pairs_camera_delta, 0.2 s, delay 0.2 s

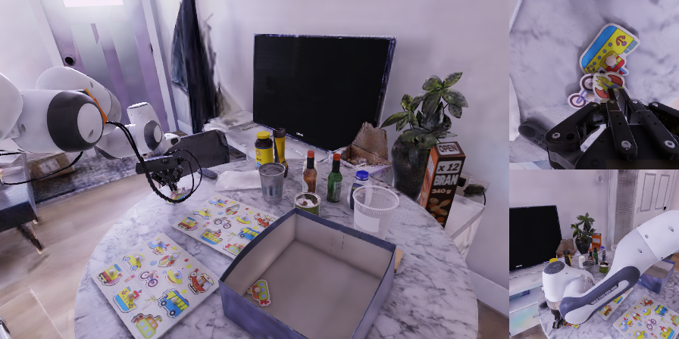R -317 70 1119, 17 81 57, -98 18 5, 11. Camera 599, -6 -88 -48

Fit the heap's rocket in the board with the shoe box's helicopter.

position x=-4 y=-36 z=-31 rotation rx=-0.2 ry=+0.7 rz=+0.5 grip=-11
